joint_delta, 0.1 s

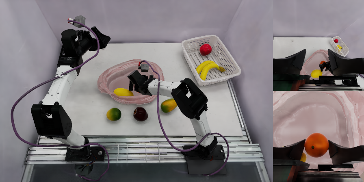R joints 45 122 81 -12 28 41, 396 15 33, 71 5 -70, -3 -99 -10, 84. L joints -3 90 81 -1 22 -22, 483 202 346, 89 -42 -15, -33 -84 43, 84. Camera -181 10 958, 51 3 -86, -1 -100 -3

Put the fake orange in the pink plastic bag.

R501494503491498501501
